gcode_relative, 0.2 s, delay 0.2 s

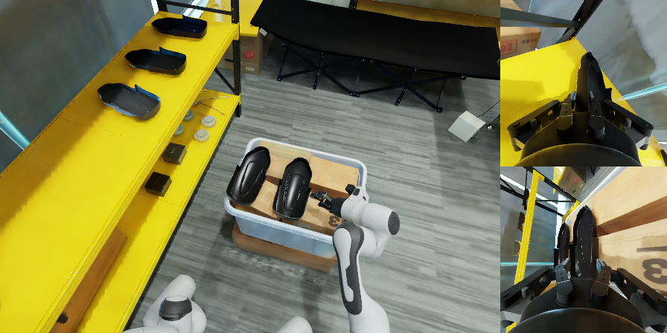R 496 -224 661, 39 68 -62, -1 -67 -74, 55. L -311 608 823, 10 87 -48, 67 29 68, 28. Camera -130 -145 1715, 54 18 -82, 31 -95 0

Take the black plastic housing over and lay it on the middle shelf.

T1 G91 G1 X0.0 Y0.0 Z0.0 A0.0 B0.1 C0.1 S54.9
T2 G91 G1 X0.4 Y0.4 Z-5.4 A-0.2 B-0.1 C0.0 S0.0
